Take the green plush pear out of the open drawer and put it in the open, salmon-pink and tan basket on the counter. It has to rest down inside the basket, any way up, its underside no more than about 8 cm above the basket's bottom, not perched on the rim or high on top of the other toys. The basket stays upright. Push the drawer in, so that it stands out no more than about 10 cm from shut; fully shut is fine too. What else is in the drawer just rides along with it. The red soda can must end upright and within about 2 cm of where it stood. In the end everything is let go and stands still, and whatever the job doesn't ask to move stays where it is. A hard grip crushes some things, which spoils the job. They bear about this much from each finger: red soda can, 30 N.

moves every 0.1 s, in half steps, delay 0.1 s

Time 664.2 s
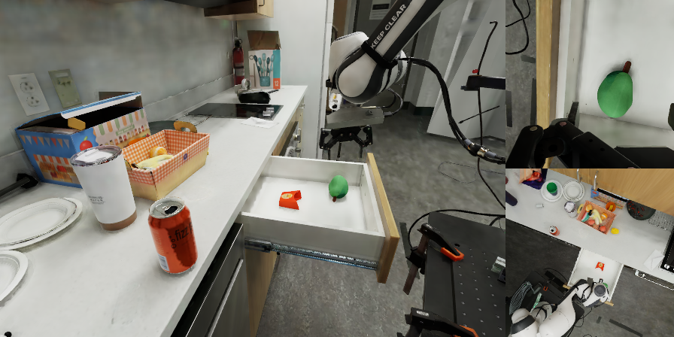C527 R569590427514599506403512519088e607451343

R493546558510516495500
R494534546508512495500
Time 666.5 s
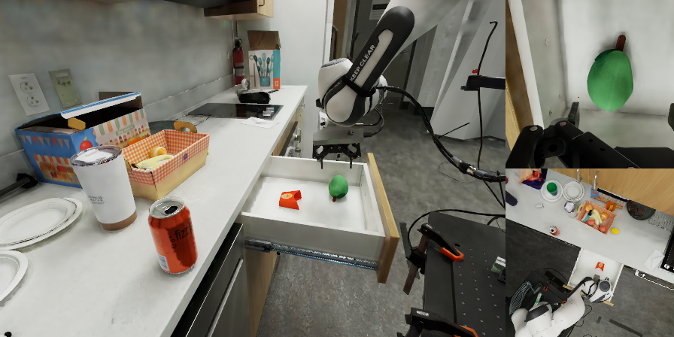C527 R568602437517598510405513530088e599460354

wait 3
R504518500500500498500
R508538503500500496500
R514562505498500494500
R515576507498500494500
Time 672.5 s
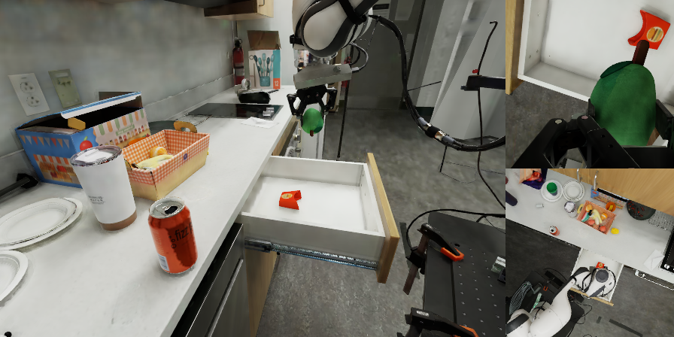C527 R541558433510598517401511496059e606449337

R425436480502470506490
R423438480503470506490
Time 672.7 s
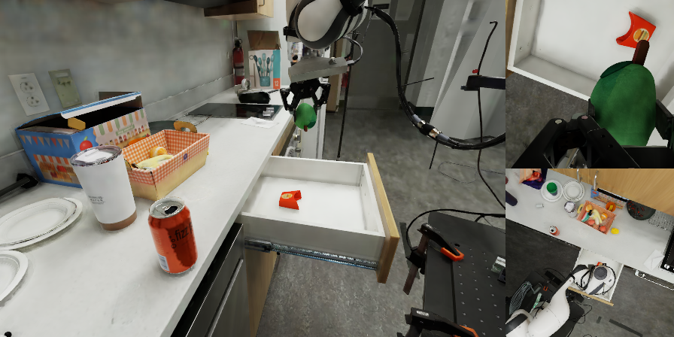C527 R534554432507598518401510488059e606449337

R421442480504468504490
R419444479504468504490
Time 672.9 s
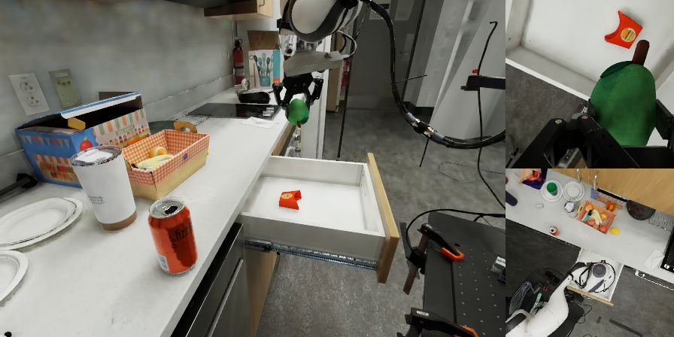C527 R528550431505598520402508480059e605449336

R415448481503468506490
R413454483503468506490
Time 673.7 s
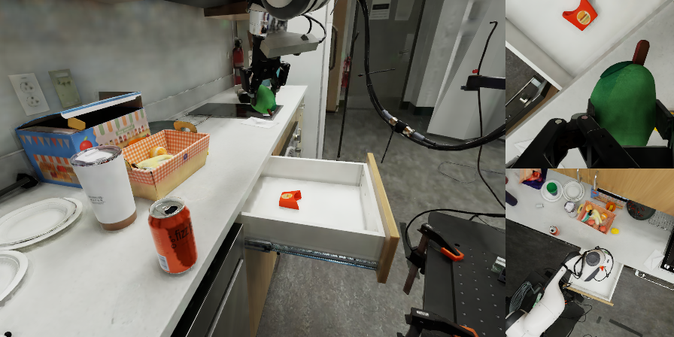C527 R502539424491597522415504447059e600451337

R396474493505466506490
R396476493505466506490
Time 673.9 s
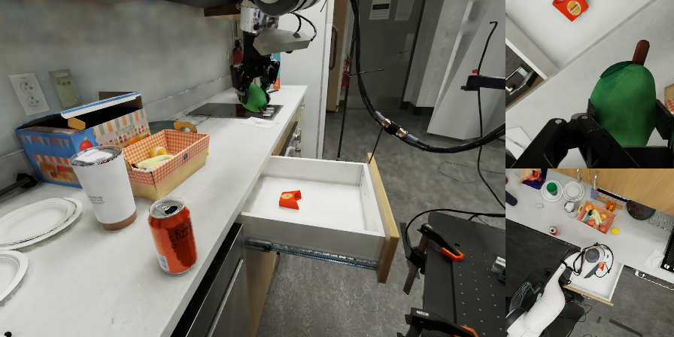C527 R496538423488597522420504440059e597453338

R394480493505466508490
R394482495505466508490
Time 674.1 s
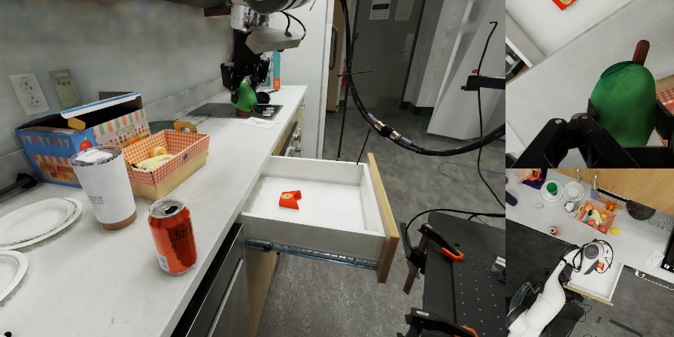C527 R489537422485597521426503433059e595454339

R392486495505468508490
R388488495507468509490
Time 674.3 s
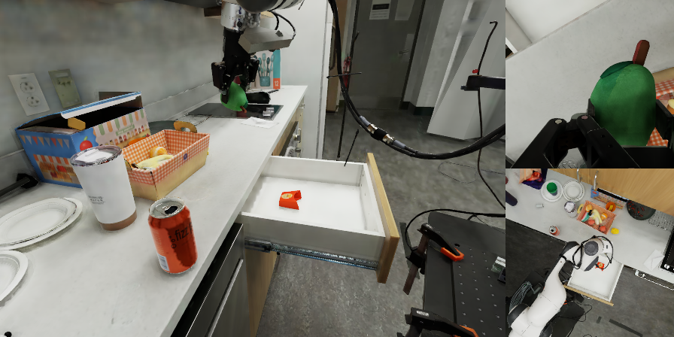C527 R482536420482596520432502427059e592456340

R386494495507468509490
R386500495507470511490
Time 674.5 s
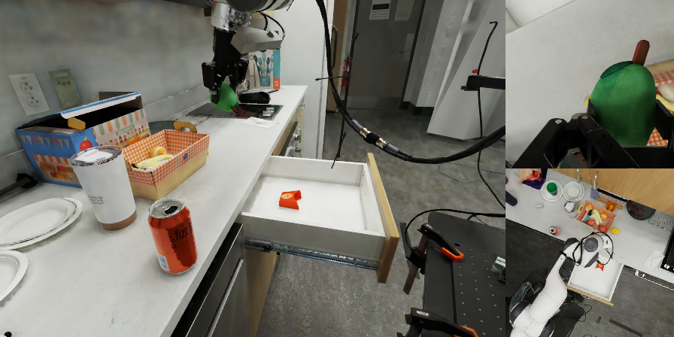C527 R475536419479596519438502422059e589459342

R386506497507470511490
R386512499507472511490
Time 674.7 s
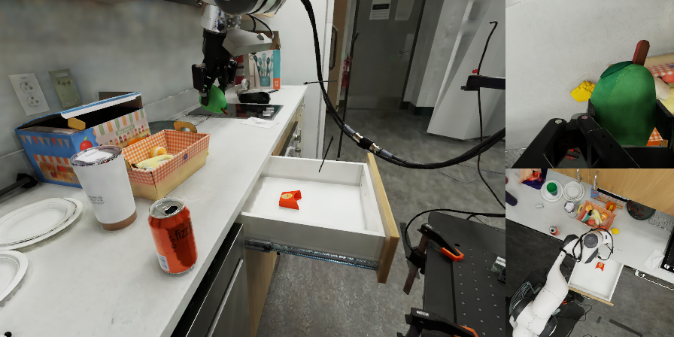C527 R468537417476596518444502417059e586462343

R386518499507474511490
R386526499507476511490
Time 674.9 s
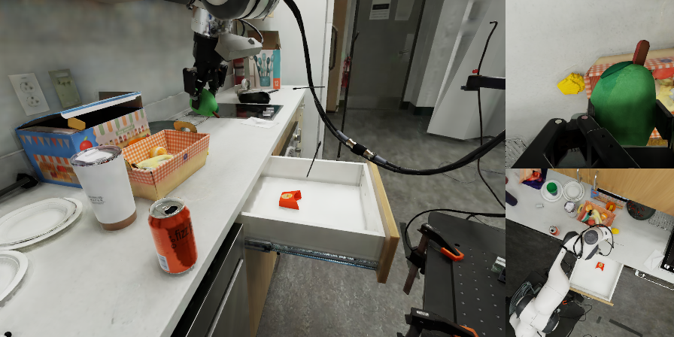C527 R462539416474595516450501413059e582466345

R390534499507480511490
R392540499507482511490
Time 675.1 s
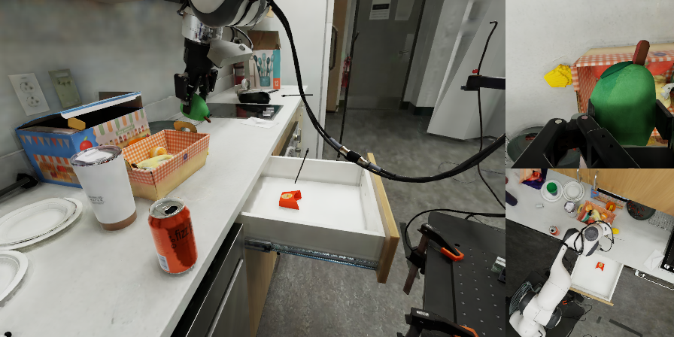C527 R456543415472595515455501411059e578470347

R417526503507488511490
R425526504507490509490
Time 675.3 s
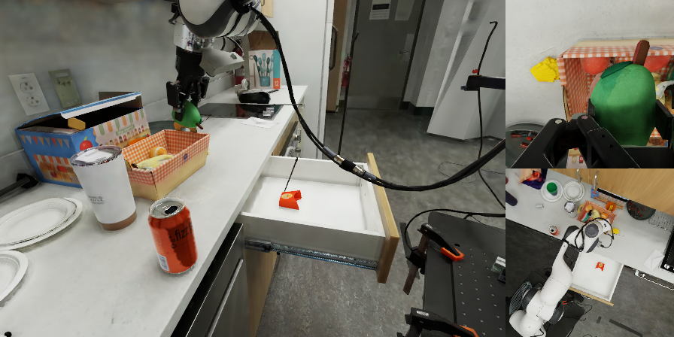C527 R450547414471595514459501409059e575474348

R433524507507492509490
R437522505509494509490
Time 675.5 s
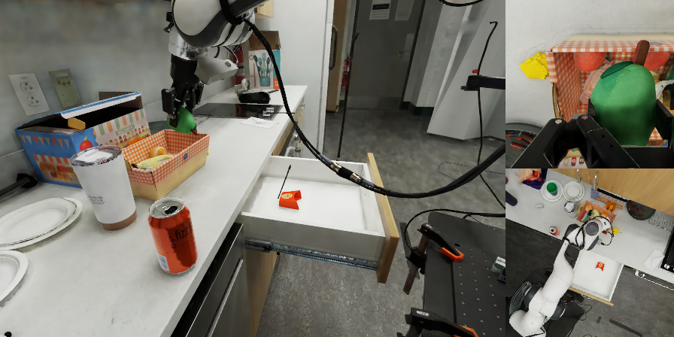C527 R447550414470595513460500408059e572478349

R447512506509496509490
R452510504509496507490
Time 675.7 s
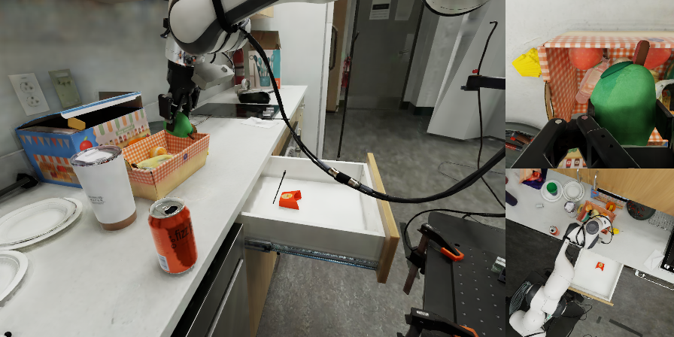C527 R445553414469594513461500408059e571480350

R457508507507498507490
R461506507509498507490
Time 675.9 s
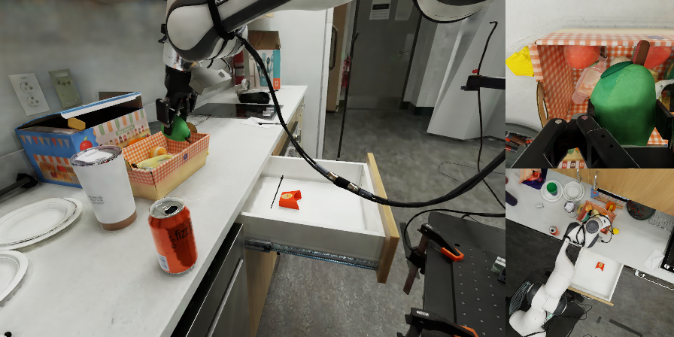C527 R443555413469594513462500408059e569482350

R463506507509498507490
R465504507510498505490
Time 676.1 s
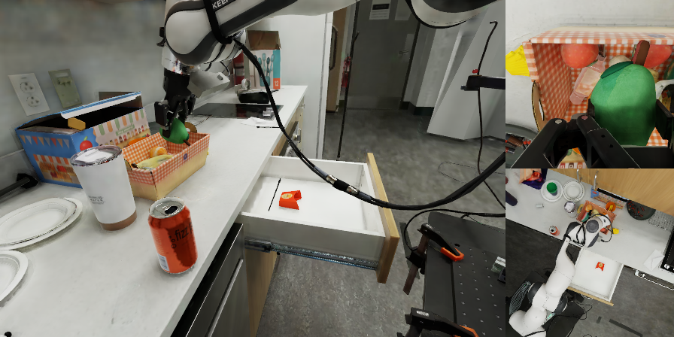C527 R442556413469594513462500407059e569484350

R465502505510498505490
R467500505510498505490
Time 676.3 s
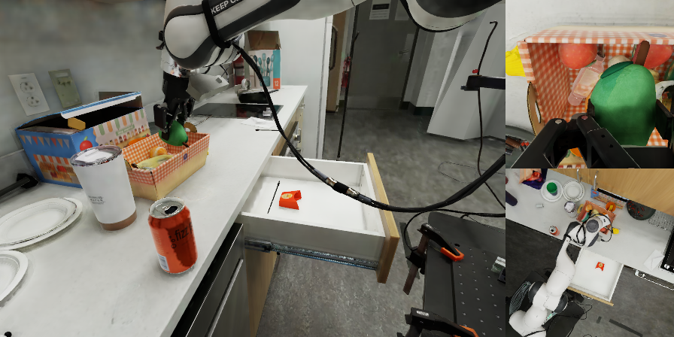C527 R441558413469594512462500407059e568485350

R469502506510498505490
R471496508510500505490
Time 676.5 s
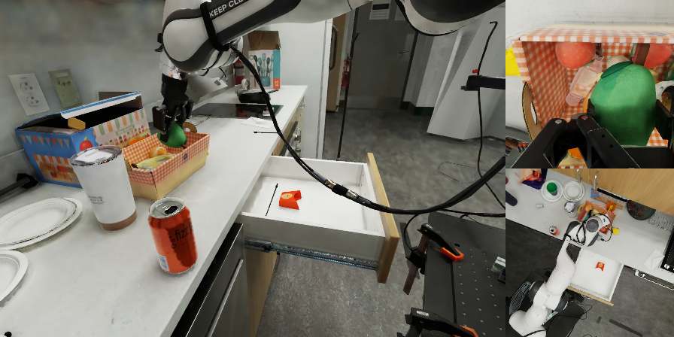C527 R440559413469594512463499407059e567486350

R475492510510500505490
R477486510510500505490
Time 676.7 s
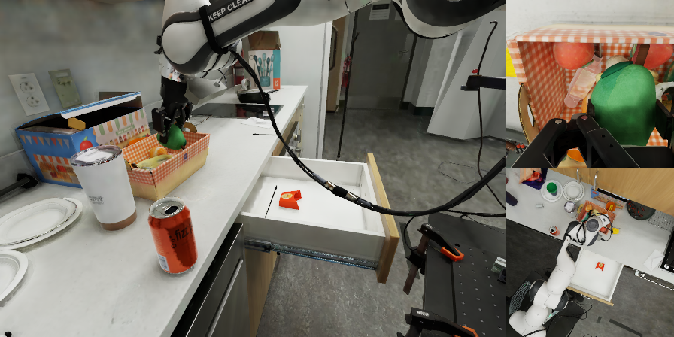C527 R440560413469594512463499407059e567487350

R479484508510500505490
R479484508510500505490
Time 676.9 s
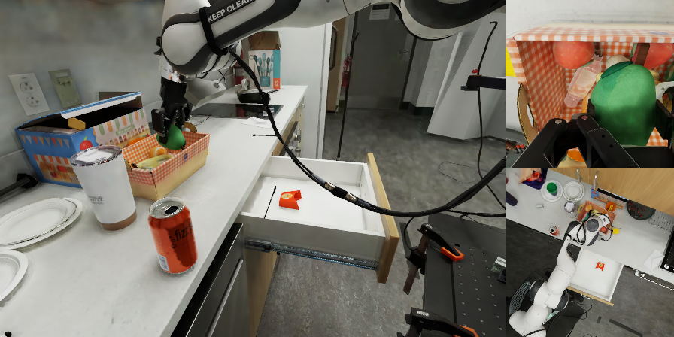C527 R439560413468594512463499407059e567488351

R479484506510500505490
R483488507510500503490
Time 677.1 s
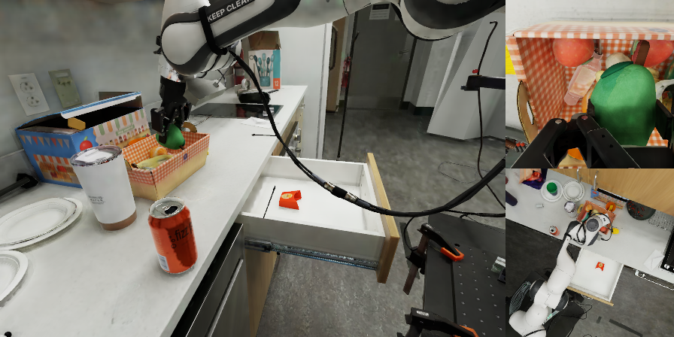C527 R438559413467594513463500407059e566488350

R490494505508500503490
R494498505
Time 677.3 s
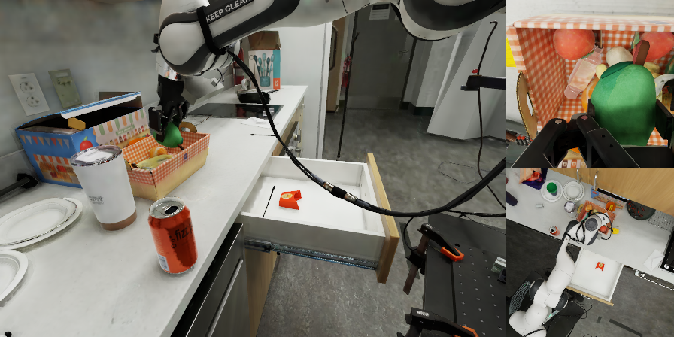C527 R437558413467593515464502407059e566488350

R500500506
R502502504
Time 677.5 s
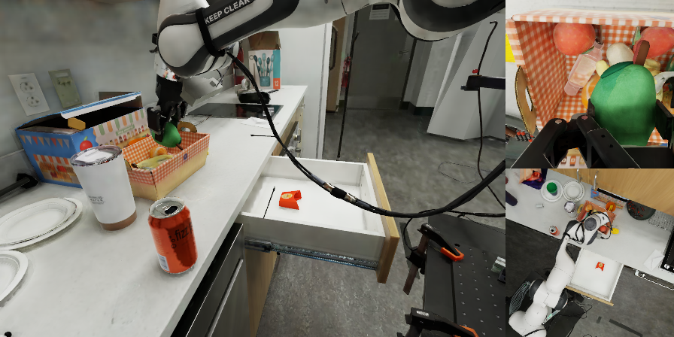C527 R437558413466593516464503407059e566488349

hold
hold
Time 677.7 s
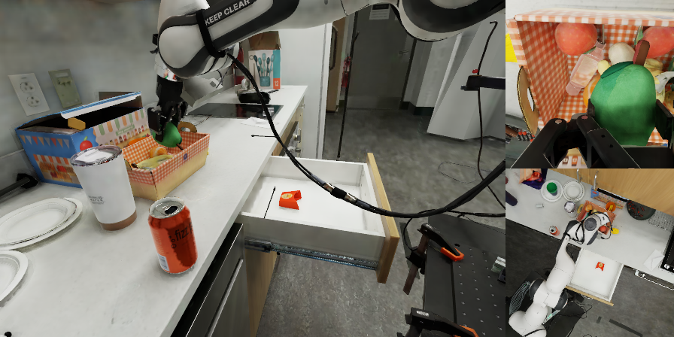C527 R437558414466593516463503407059e566488349

hold
hold
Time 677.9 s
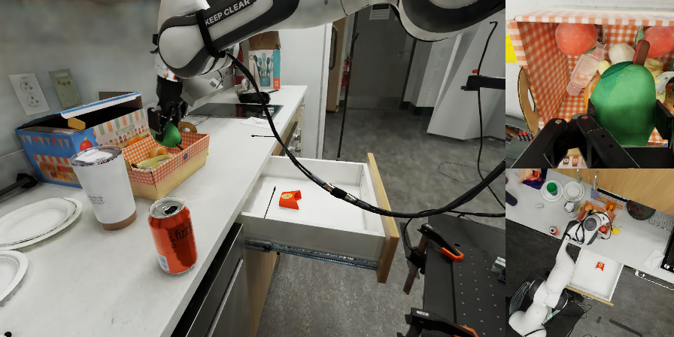C527 R437558414466593517463503407059e566488349

R502506498
R502512498
R502514498
R502518496
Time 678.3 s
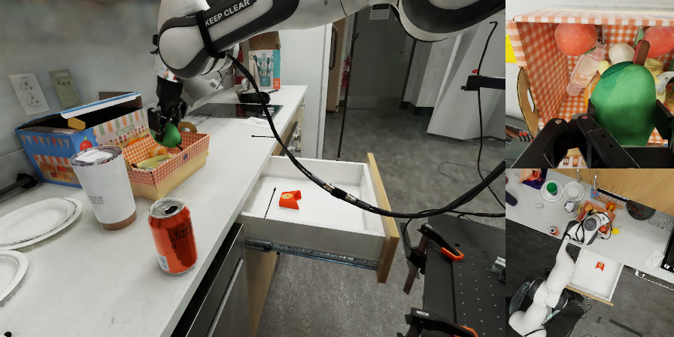C527 R437559414466593517463503407059e565489350

R502520496
R504518496
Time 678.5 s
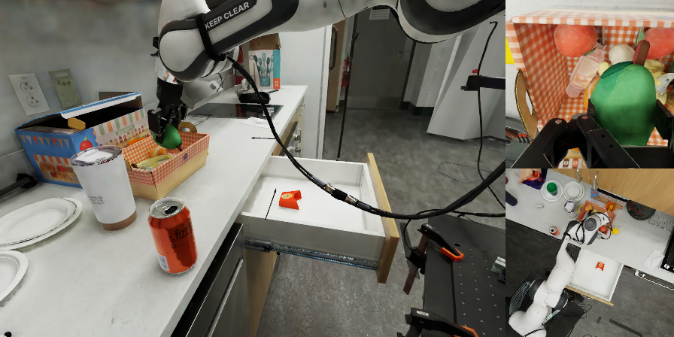C527 R436560414466593517463503407059e565489350

R504520494
R504520494
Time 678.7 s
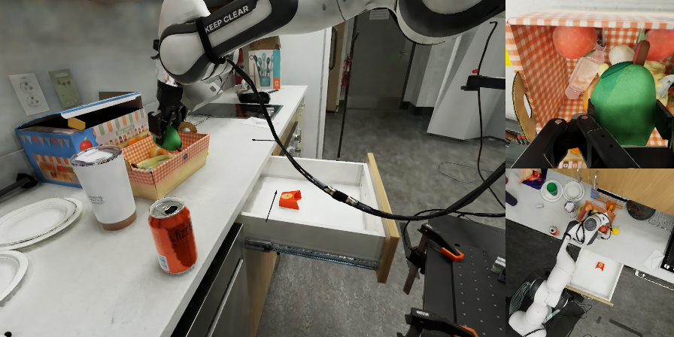C527 R436561414466593517463503407059e565490350

R506518495
R507520493
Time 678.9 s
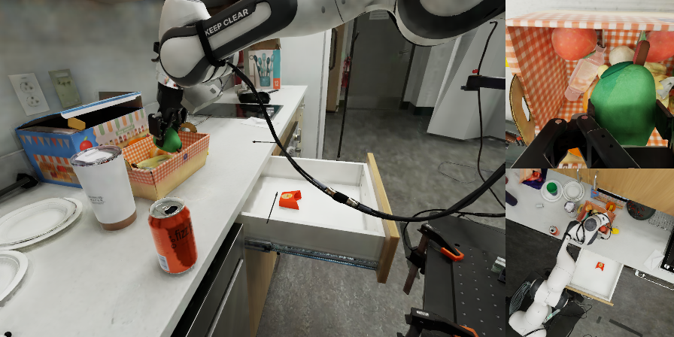C527 R436562414466593517463503407059e565490350

R507520493
R509518493
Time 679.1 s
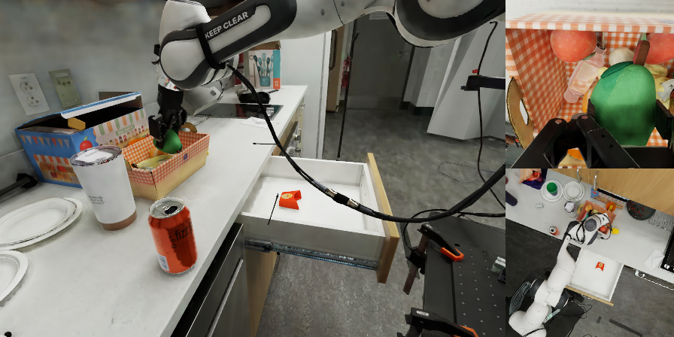C527 R436564414466593516463503407059e565490350

R509520493
R509520493
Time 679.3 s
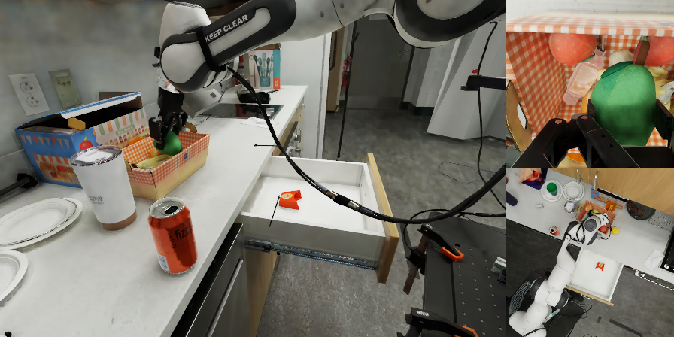C527 R436565414466593516463503407059e565491350

R508520495
R508520495
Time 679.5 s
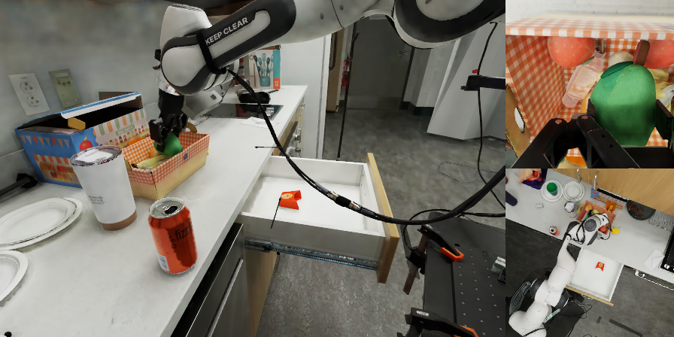C527 R436566414466593516463503407059e565491350

R508522495
R508520495
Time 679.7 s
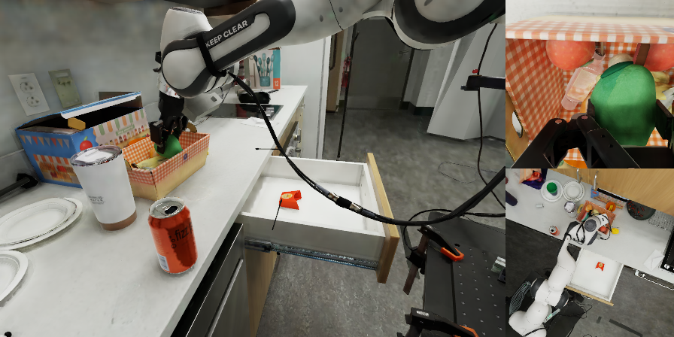C527 R436567414466593516463503407059e564491350

R508520495
R508520497
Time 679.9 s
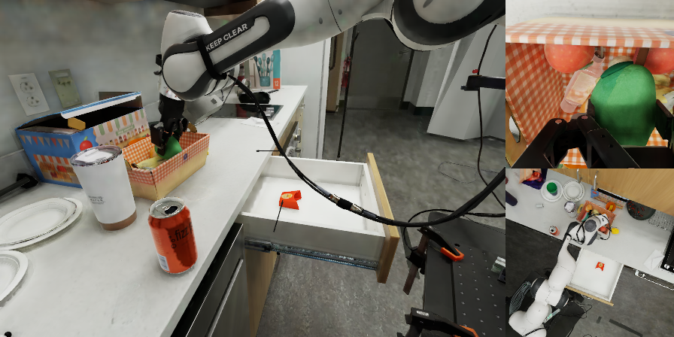C527 R436569414466593516463503407059e564492350

R508518497
R508522497
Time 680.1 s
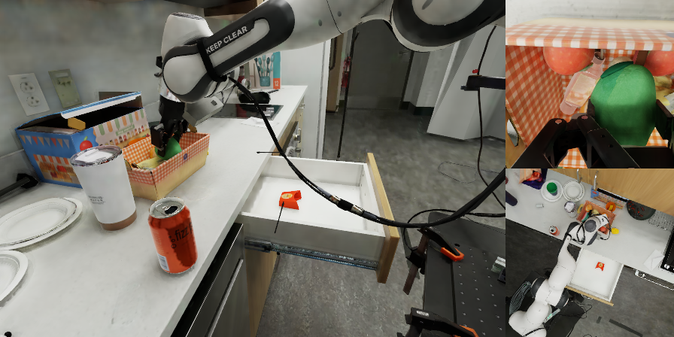C527 R436569414466592516463503407059e564492350

R510524495
R510526495
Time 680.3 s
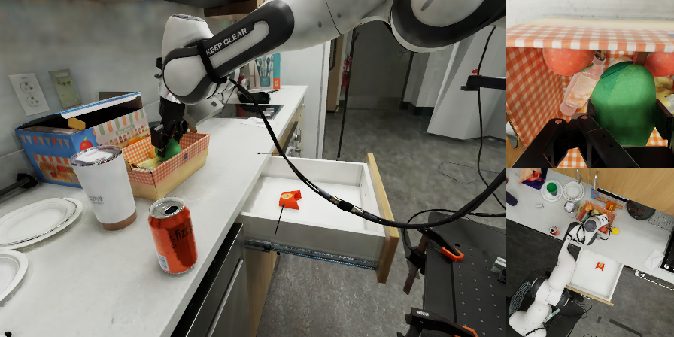C527 R436570414465592517463503407059e564492350

R510522495
R512520495
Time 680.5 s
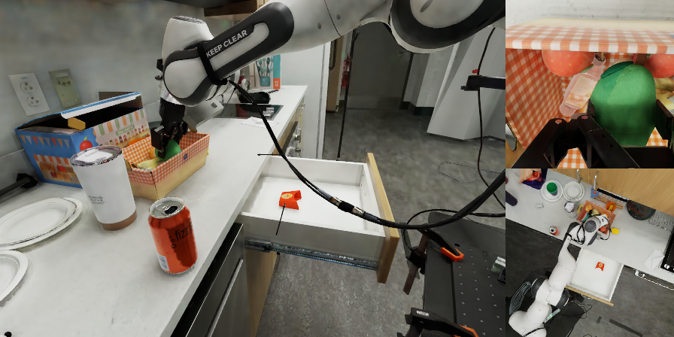C527 R436571414465592517463503407059e564493351

R510516495
R510512495
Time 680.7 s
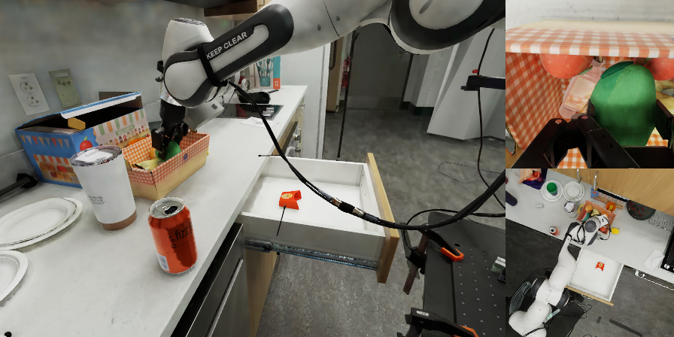C527 R436572414465592517463503407059e564493351

R511510493
R511508493
